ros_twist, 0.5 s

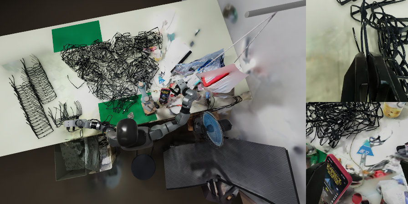R 312 -336 266, 68 43 -59, 51 -86 -3, 82. L 185 566 80, 12 88 -46, 99 -12 4, 3. Camera 77 -130 1133, 16 -3 -99, -18 -98 0

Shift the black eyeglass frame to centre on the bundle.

right_twist: {linear: {x: 0.000, y: 0.000, z: 0.000}, angular: {x: 0.00, y: 0.00, z: 0.00}}
right_gripper: {position: 0.082}
left_twist: {linear: {x: -0.001, y: -0.002, z: -0.038}, angular: {x: -0.04, y: -0.01, z: 0.00}}
left_gripper: {position: 0.000}
